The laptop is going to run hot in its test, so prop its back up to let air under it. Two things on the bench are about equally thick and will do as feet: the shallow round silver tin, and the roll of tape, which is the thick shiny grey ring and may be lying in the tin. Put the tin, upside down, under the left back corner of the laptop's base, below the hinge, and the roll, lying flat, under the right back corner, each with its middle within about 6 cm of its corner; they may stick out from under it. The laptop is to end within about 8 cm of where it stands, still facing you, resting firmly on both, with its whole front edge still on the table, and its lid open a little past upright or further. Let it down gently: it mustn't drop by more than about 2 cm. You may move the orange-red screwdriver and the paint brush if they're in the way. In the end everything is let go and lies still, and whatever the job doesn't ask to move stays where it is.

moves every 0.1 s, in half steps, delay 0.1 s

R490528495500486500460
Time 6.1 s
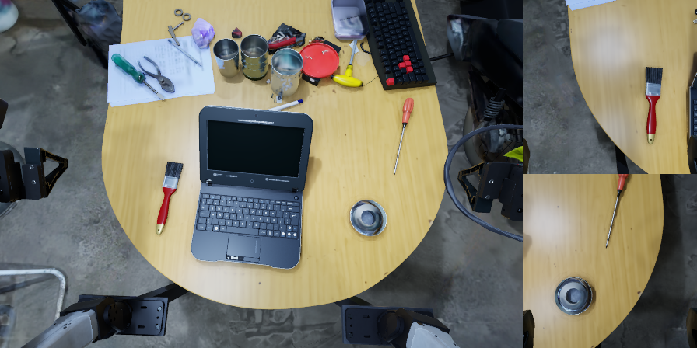C575 R589603278505588548600498495098 L412605283501588548600501496098

R479554489498474498460
R471572486498462498460
R467566488504456500468
R466562494508452499477
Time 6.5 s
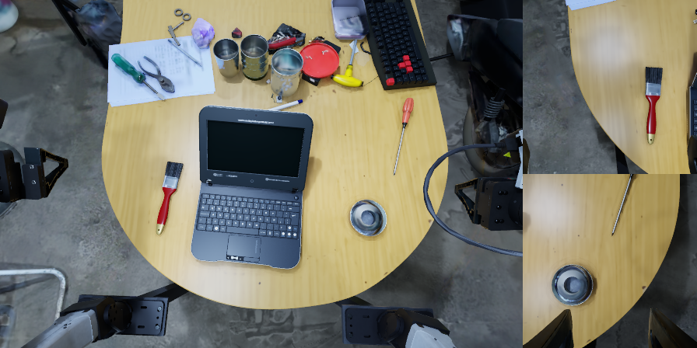C575 R587614275500590544600498506042 L412605283501588548600501496098

R464564497508452499493
R464564497508450499500
R464566497508450499500
R464566495508450499500
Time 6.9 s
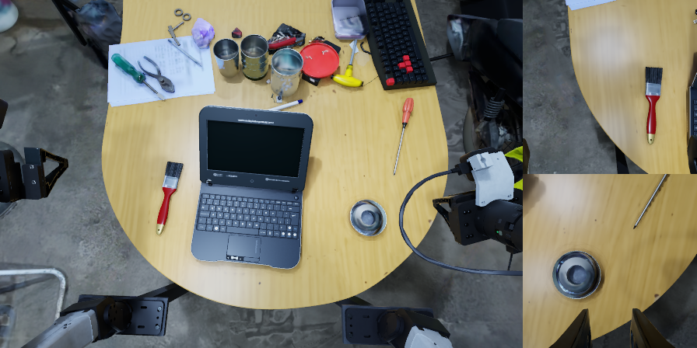C575 R582627272490591541596498527028 L412605283501588548600501496098

R462564495508450499500
R462564495506450502500
R462566495506450502500
R457568493506448502500
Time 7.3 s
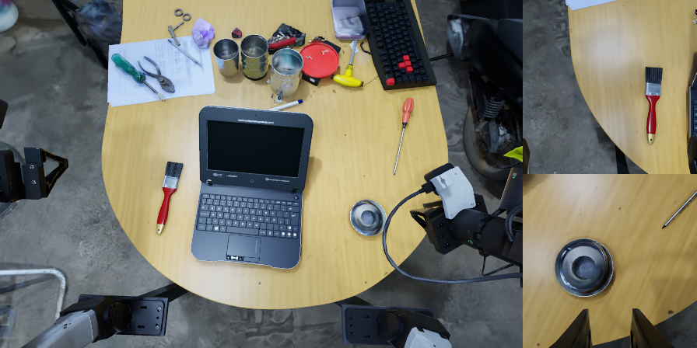C575 R578640269482591537588498548028 L412605283501588548600501496098

R457570491506448502500
R459568491506450502500
R463562493504456504500
R468548496504464504500
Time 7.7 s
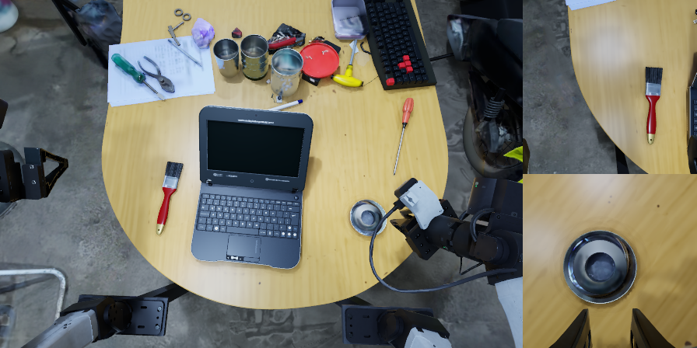C575 R573653266475592531575498567028 L412605283501588548600501496098

R472538498502468504500
R474530498502472504500
R476528496500476506500
R477526492500480506500
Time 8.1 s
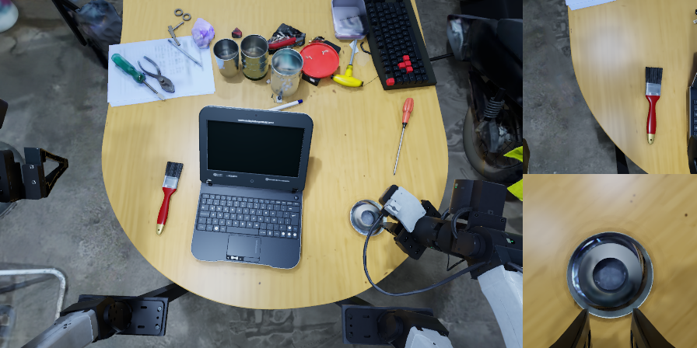C575 R570659266472592528565497576028 L412605283501588548600501496098

R479520491500484506500
R479518491498484506500
R481516491496486506500
R481516489496488506500
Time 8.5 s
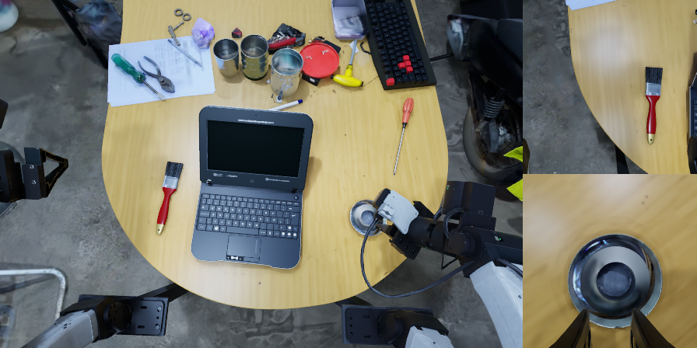C575 R569663265470591527559495581028 L412605283501588548600501496098

R479518487496488506500
R481514487496490506500
R483508489496492506500
R485504491496494506500
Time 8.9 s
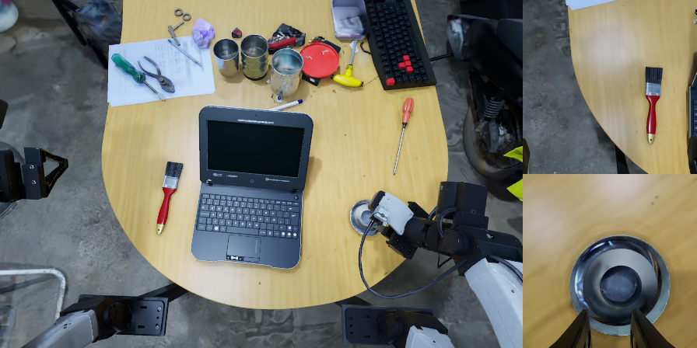C575 R568666265469592526555495583028 L412605283501588548600501496098

R485502489495496508500
R485502489495496508500
R485502487495496508500
R489502489494496506500
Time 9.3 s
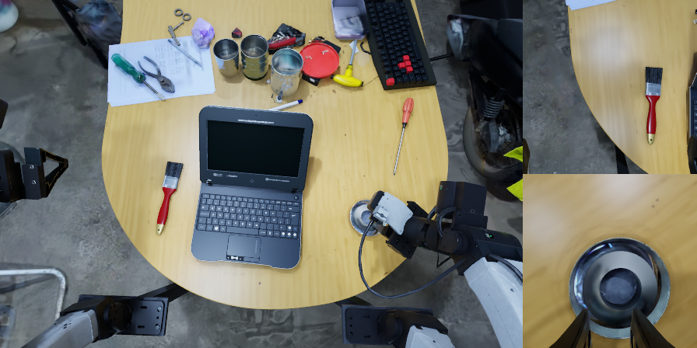C575 R568666265468591526555495584028 L412605283501588548600502496098

R491502491496498504500
R493502490
R497500492
R500500496
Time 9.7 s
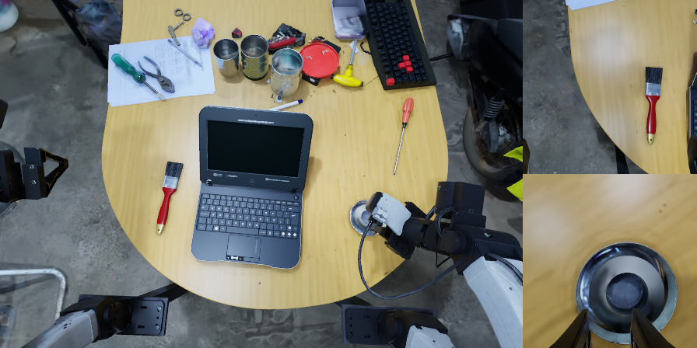C575 R567666264466591525553497584028 L412605283501588548600502496098

hold
hold
hold
R494516502
R490532503
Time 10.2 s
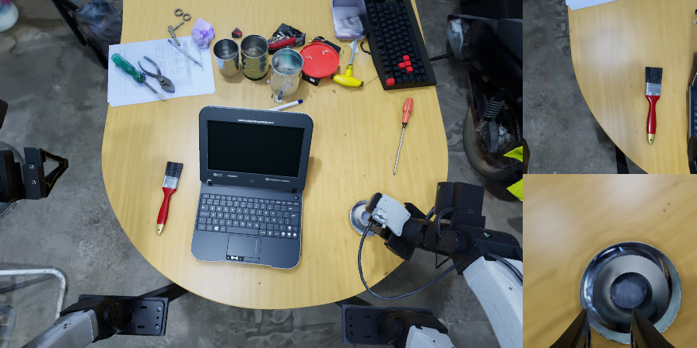C575 R566666264465591524553498585028 L412605283501588548600502496098

R486540505
R491536511
R497528518504504498500
R501524520506504498500
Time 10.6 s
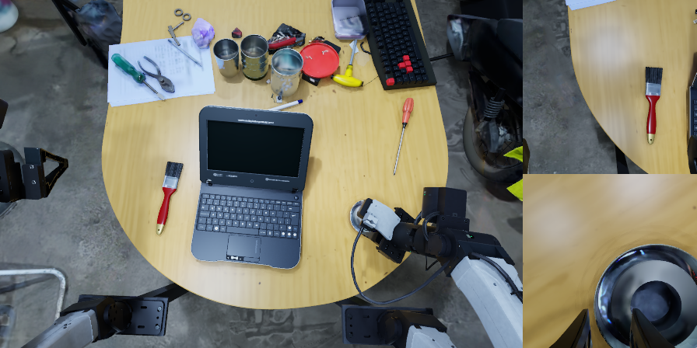C575 R563672262464591521552501586028 L412605283501588548600502496098

R503522518504504498500
R505520516504504498500
R505520514504504498500
R503520514504504498500
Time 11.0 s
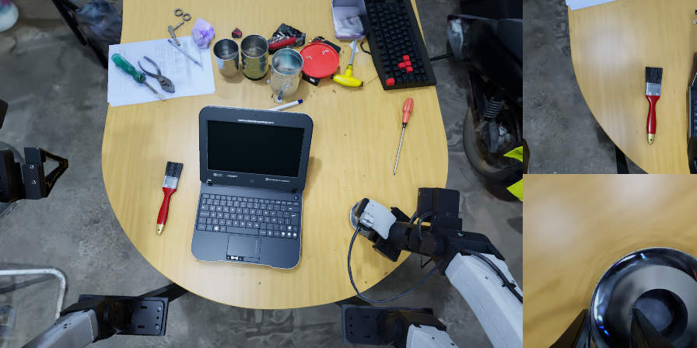C575 R563675262464591521552500586028 L412605283501588548600502496098

R503516512
R505514508
R506514506
R506514504
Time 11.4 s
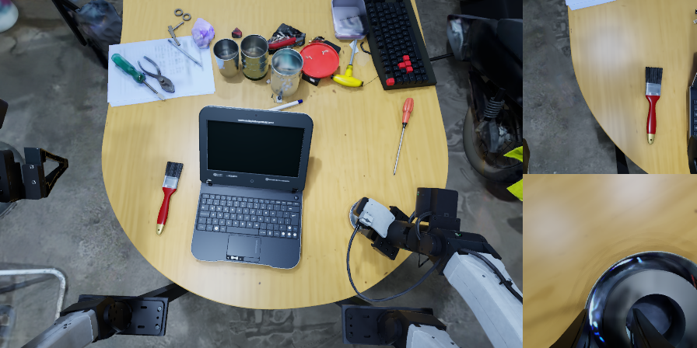C575 R563676264463590523552499585028 L412605283501588548600502496098

R506512502500504496500
R506514502498504494500
R508512501498504494500
R508512501498504494500
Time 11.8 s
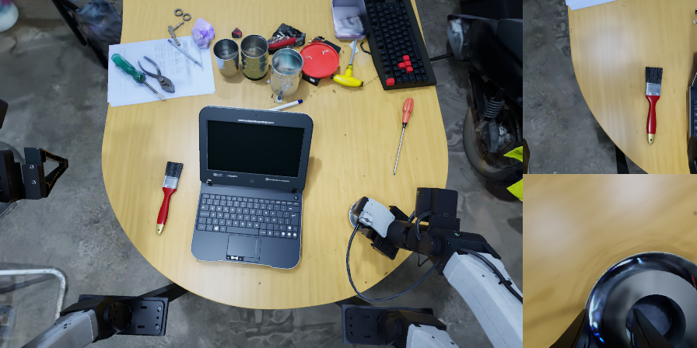C575 R563676264463590524552499585028 L412605283501588548600502496098

R508514499498504494500
R508512499498504494500
R510512499498502494494
R510512499498502494494
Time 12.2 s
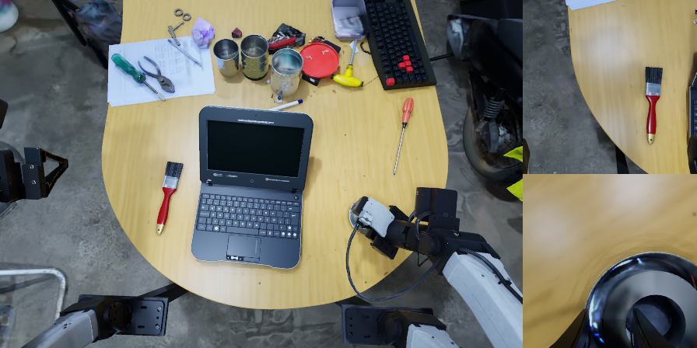C575 R562676264463590524552499585027 L412605283501588548600502496098

R510512499498502494489
R510512499497502492489
R512512499499502492490
R512512499499502492491
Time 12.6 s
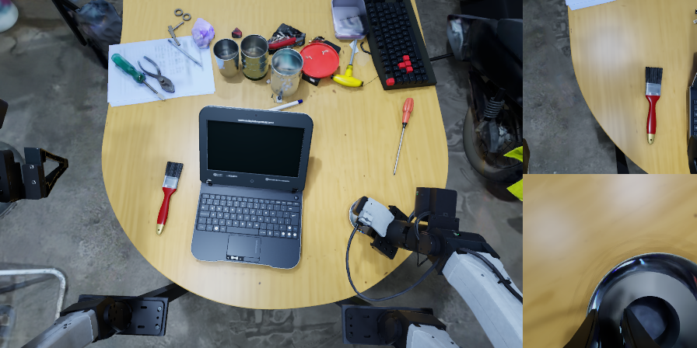C575 R562676264462590524552500585017 L412605283501588548600502496098

R510512499500502494494
R510512499498502494494
R510512499498502494504
R510512499498502494500
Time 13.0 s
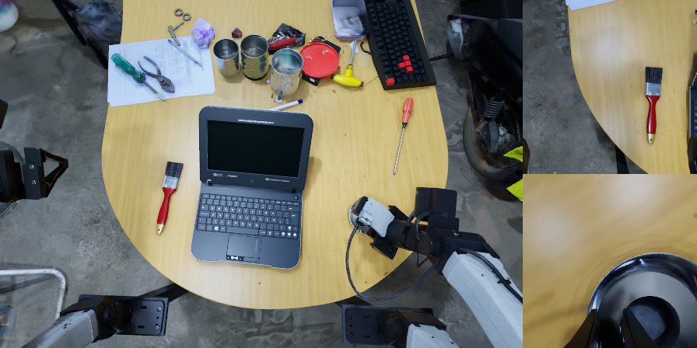C575 R562676264462590524552499585017 L412605283501588548600502496098

R510510499498502494500
R510510499500502494500
R510486499498502494500
R510462499500502494500
R508442503500502494500
R503426508
R486430527504490498500
R471442538502478500500
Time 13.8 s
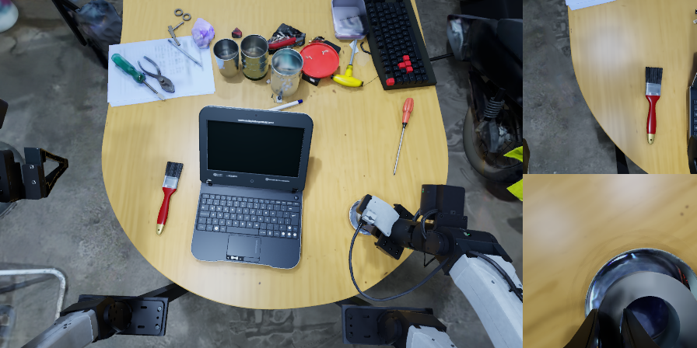C575 R563670265465591523552498585017 L412605283501588548600502496098

R456458551502466502500
R450468562502460504500
R445476568504456504500
R441480572506454506500
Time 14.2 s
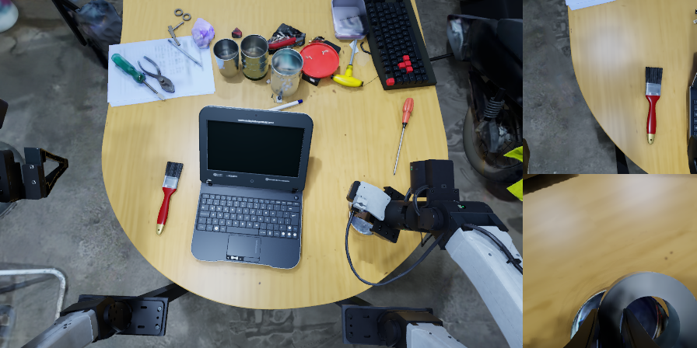C575 R557666272463592516538499592017 L412605283501588548600502496098

R441488572506452506500
R445492566506454506500
R457492547504464506500
R465492537504470506500
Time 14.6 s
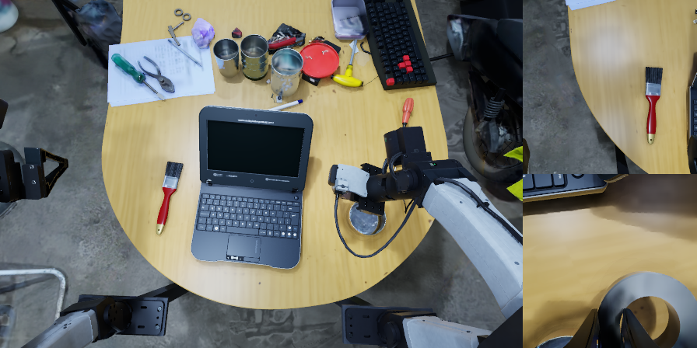C575 R550667283461592507517499599017 L412605283501588548600502496098

R468492530502474506500
R468494532502476506500
R470494528502478506500
R476492522502482506500
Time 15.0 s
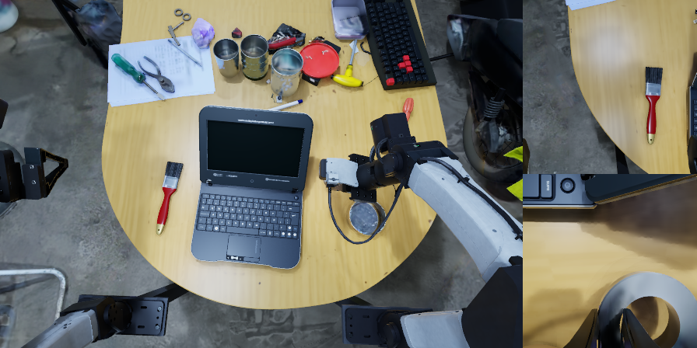C575 R546669287461592503505499600017 L412605283501588548600502496098

R479488518502486506500
R481486517502486506500
R479488518500486506500
R479490518500486506500
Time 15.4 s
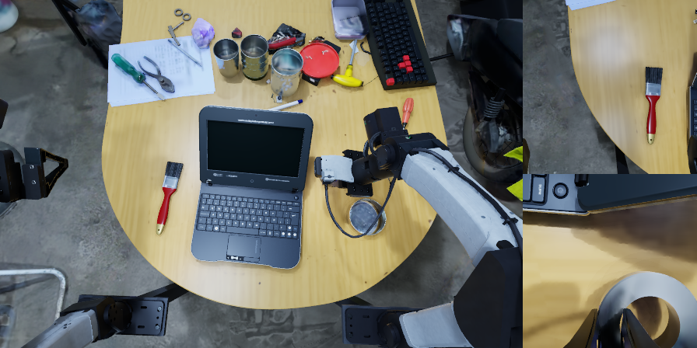C575 R545670290461592501498498600017 L412605283501588548600502496098

R479490516500488506500
R483488509500490506500
R486486507500494506500
R488484505500496506500
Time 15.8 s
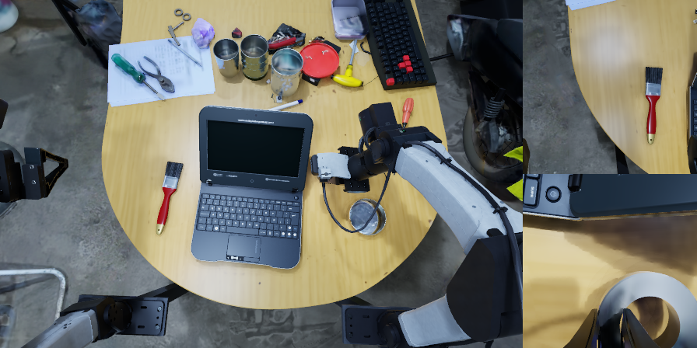C575 R543671291461592499494499600017 L412605283501588548600502496098

R488486505500496506500
R488484505500496506500
R488484505500496506500
R490488505500498506500
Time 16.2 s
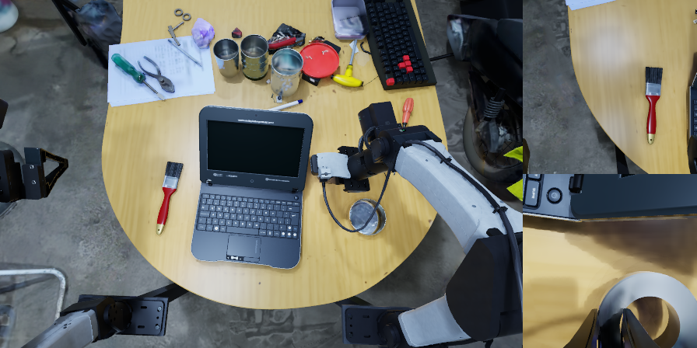C575 R543670292461592499493498600017 L412605283501588548600502496098

R492494501
R496498498
hold
hold
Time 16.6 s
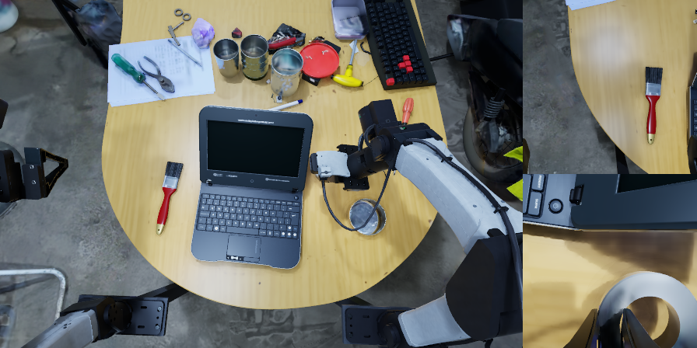C575 R542669292459591498492498600017 L412605283501588548600502496098

hold
hold
R482508501
R466516500
R464516503
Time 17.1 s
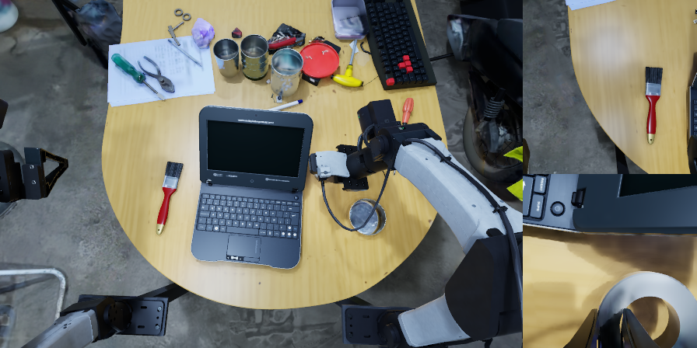C575 R540669291458591498491499600017 L412605283501588548600502496098

R466520504
R477520508502506500500
R478520508502506500500
R484520503500506500500
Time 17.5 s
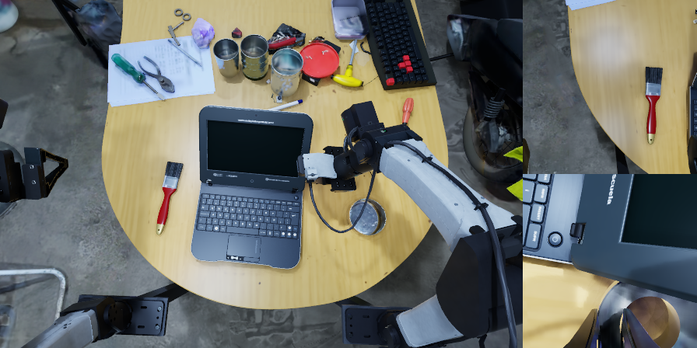C575 R534671291458591497489498599017 L412605283501588548600502496098

R490522503500506500500
R496524502500506498500
R500522500500506498500
R502524498498506498500
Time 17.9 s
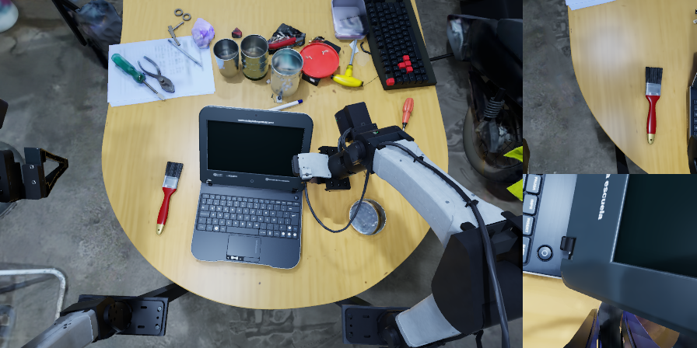C575 R532673292458591498489497599017 L412605283501588548600502496098

R504526498
R504526498
R504522496
R504516496
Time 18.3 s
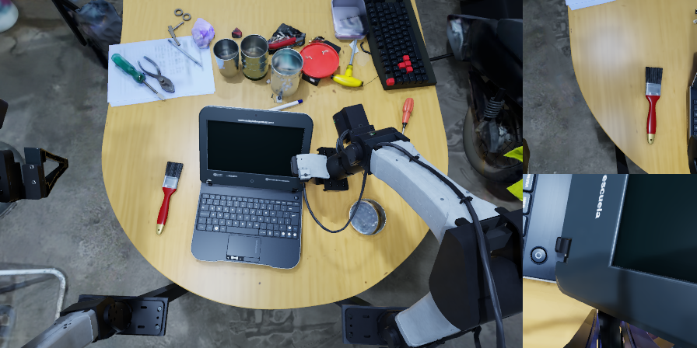C575 R532675292458591498490498599017 L412605283501588548600502496098

R504512498
R504512496
R504510498
R504506500
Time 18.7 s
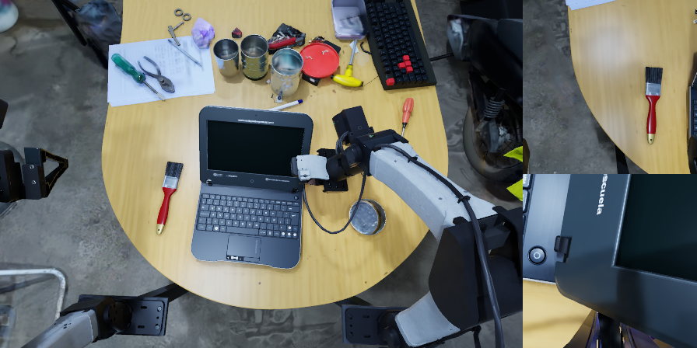C575 R532676292458591498491498600017 L412605283501588548600502496098

hold
hold
hold
hold
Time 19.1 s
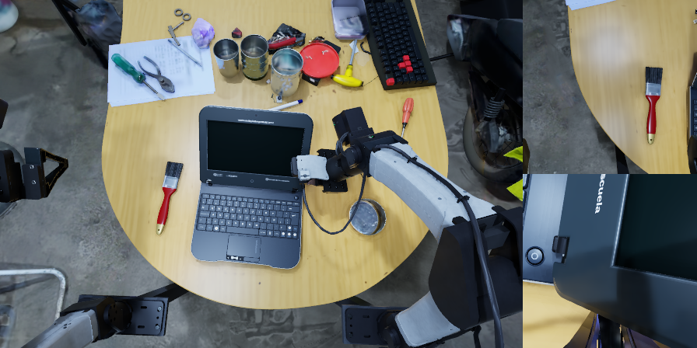C575 R532677292458591498492498600017 L412605283501588548600502496098

R502502500500500498514
R502500500500500500511
R502500500500500500507
hold
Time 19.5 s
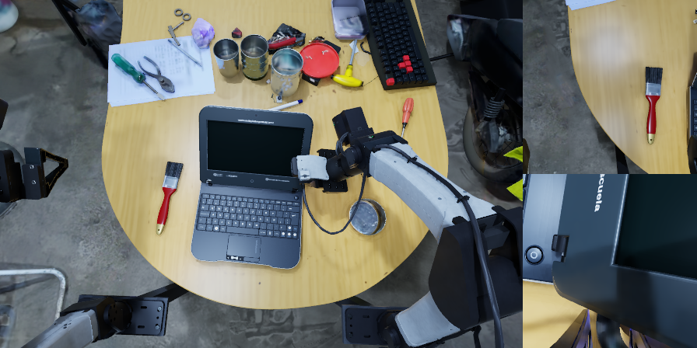C575 R532677292458591498492498600027 L412605283501588548600502496098

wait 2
R502490498
R504480498
R506458498
R508436499
R512418501
R516408503506498502500
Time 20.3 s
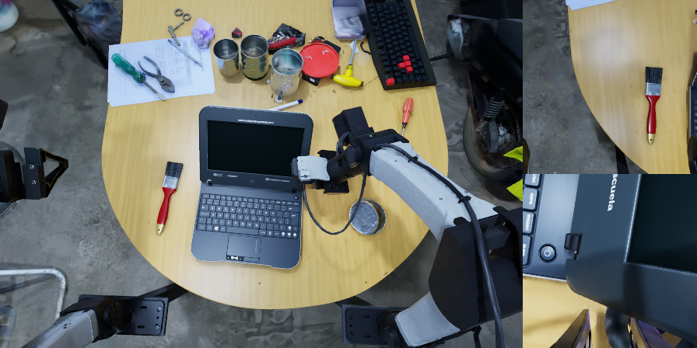C575 R533675291459591496492501600027 L412605283501588548600502496098

R527424486506512502500
R534446469504524500500
R542470449502538500500
R548484444502548500500
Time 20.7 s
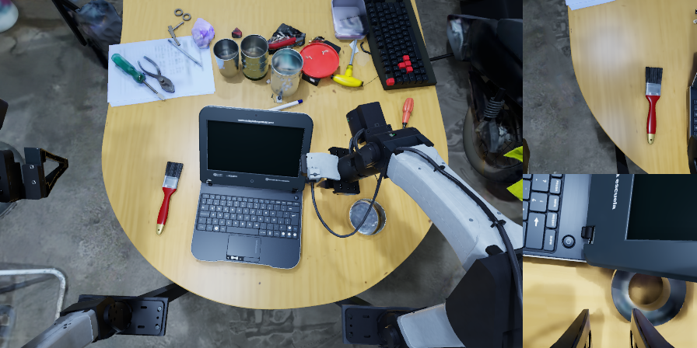C575 R537666288459591500498500600027 L412605283501588548600502496098

R551490450504554502500
R549488460508556501500
R550488464510558501500
R550488464510560501500
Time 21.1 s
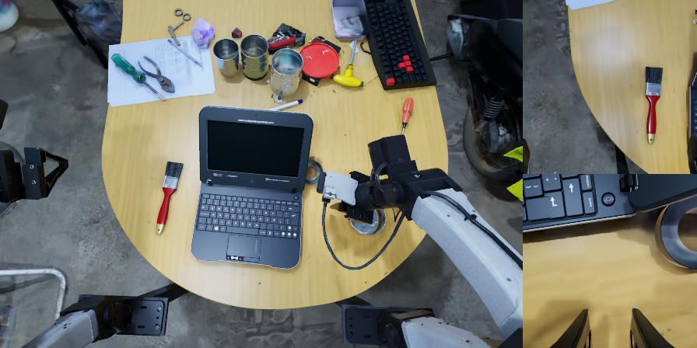C575 R545667275461592508523502597027 L412605283501588548600502496098

R549490462510560501500
R548492466508556501500
R535490481508542501500
R529490488506536502500
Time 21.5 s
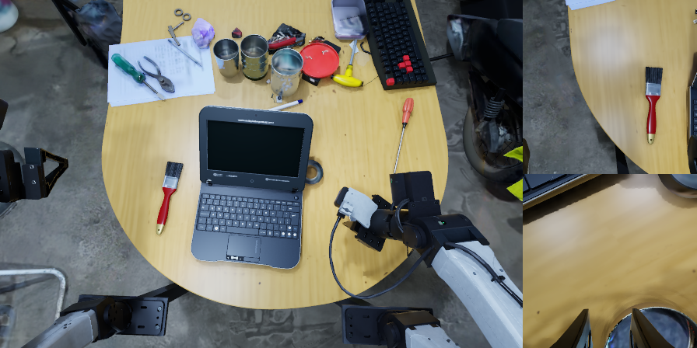C575 R552667266465592519549501587027 L412605283501588548600502496098

R527492490506532500500
R527494488506530500500
R523492490506526500500
R520492493506522500500
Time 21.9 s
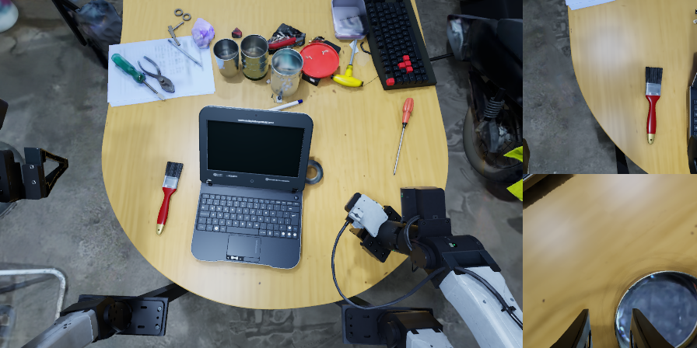C575 R556668263468592524561501579027 L412605283501588548600502496098

R514492497506516500500
R514492497506514500500
R514494495504514500500
R516494493504514500500
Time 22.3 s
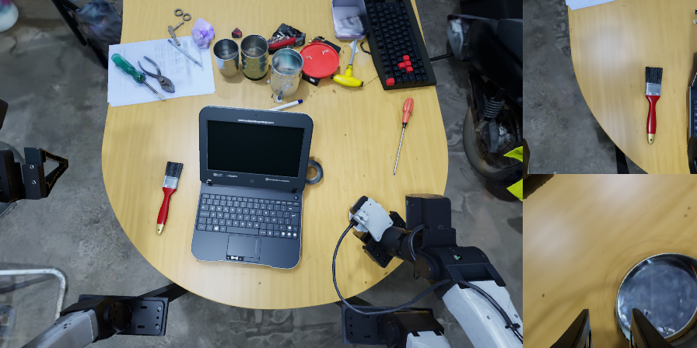C575 R558668261470591528568500574027 L412605283501588548600502496098

R515494491504514500500
R512494495504512500500
R508494499504508500500
R504494502
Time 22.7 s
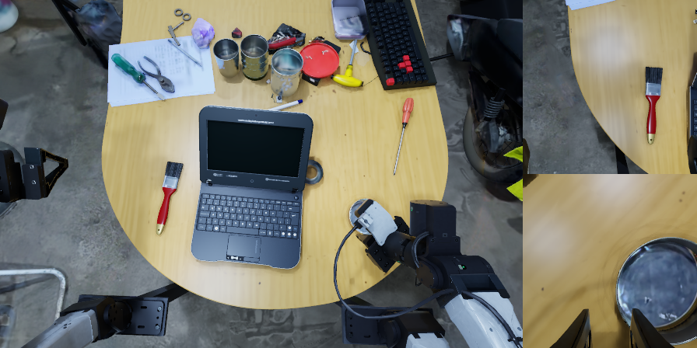C575 R560668259472591530572499570027 L412605283501588548600502496098

R504492504
R504492504
R504492504
R502494504
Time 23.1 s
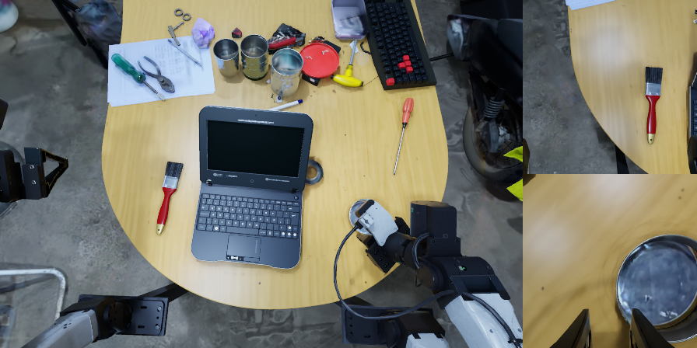C575 R560668259472591530572499569027 L412605283501588548600502496098

R502496504
hold
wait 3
R495518508500500500505
R493532515500500500505
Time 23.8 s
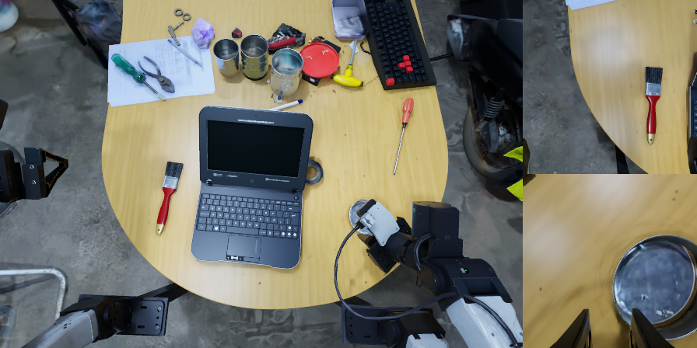C575 R560667260472591532573498568028 L412605283501588548600502496098

R489544517
R491536519
R492526523506498502500
R494520523508498501500
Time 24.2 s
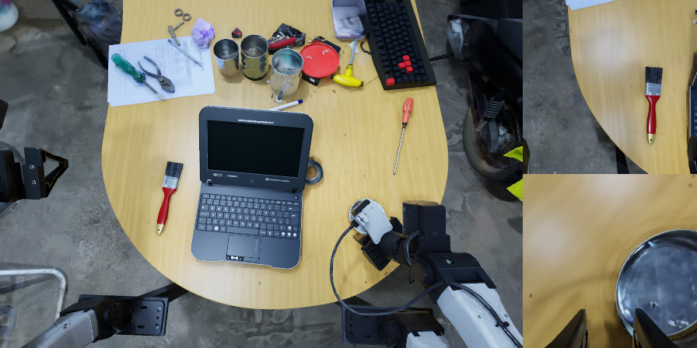C575 R560674260473592529574501568031 L412605283501588548600502496098

R493518519506498502500
R493518513506498502500
R493516513
R493512511
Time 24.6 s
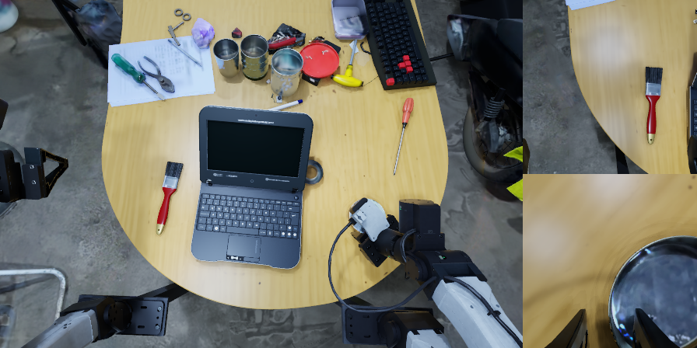C575 R560677262473591530574500567031 L412605283501588548600502496098

R493512509
R493512509
R494510504
R494508504
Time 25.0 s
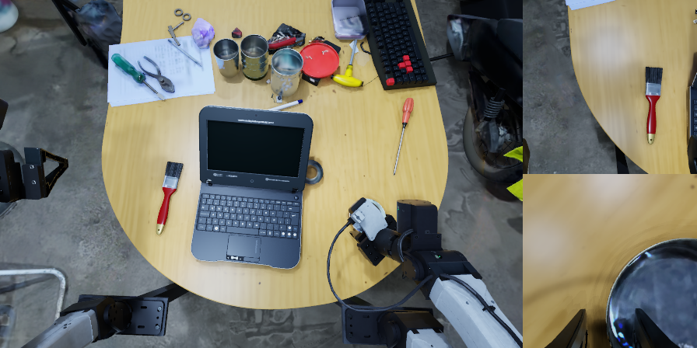C575 R560679262473591531574499567031 L412605283501588548600502496098

R494502504
R494502504
R494502502
R494502502
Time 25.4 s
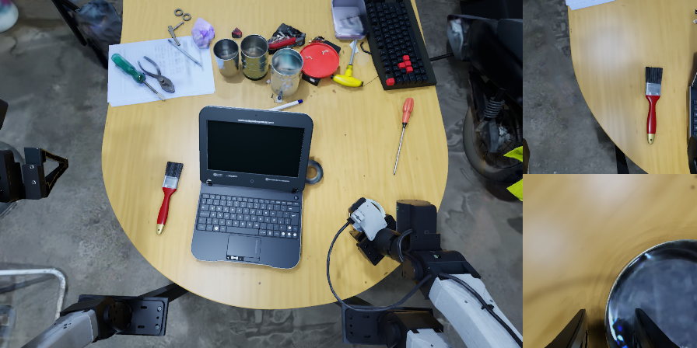C575 R560679263473591532574499567031 L412605283501588548600502496098

R494502500
R496502500
hold
hold
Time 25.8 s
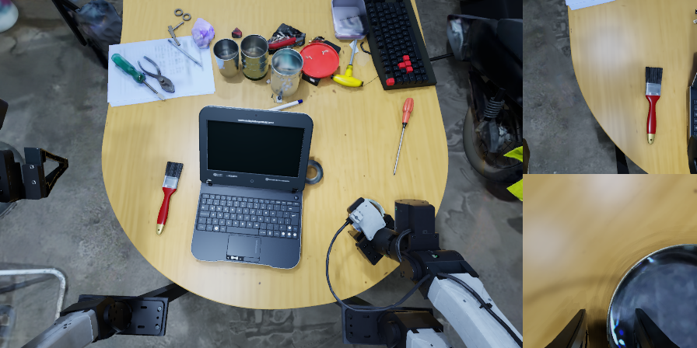C575 R559679263472591532573498568031 L412605283501588548600502496098

hold
hold
R500500498500500500494 L518516495493498484500
R500500498500500500494 L535530491488494469500
R500500500500500500488 L553546486481492455500
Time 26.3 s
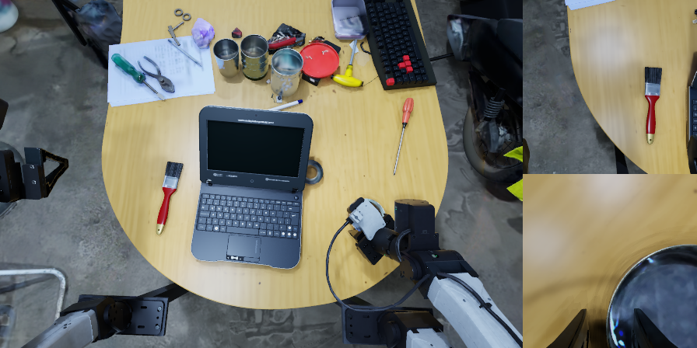C575 R559679263472591532573498568030 L413605283501588548600501496098

R498498500500500500488 L563552481476490448500
R498498502500500500488 L567550481476490444500
R500498502500500500491 L569546483478490443500
R500474502500500500492 L569544483478488441500
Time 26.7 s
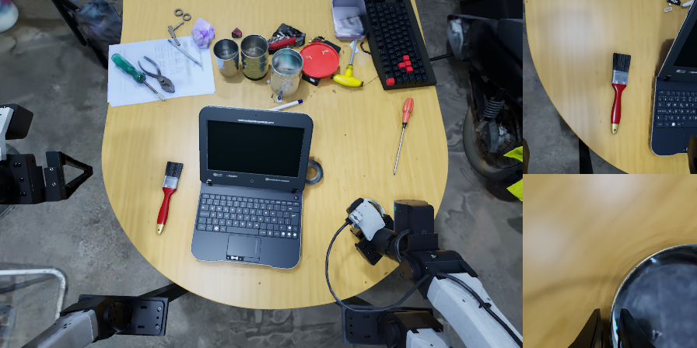C575 R559680263472591532573499568013 L420612281517590539598481500098

R502450502500500500495 L567540485480488441500
R498430502500500500495 L561528490484488445500
R496422504 L556520494488488449500
R476436496503504508500 L558516494488488449500
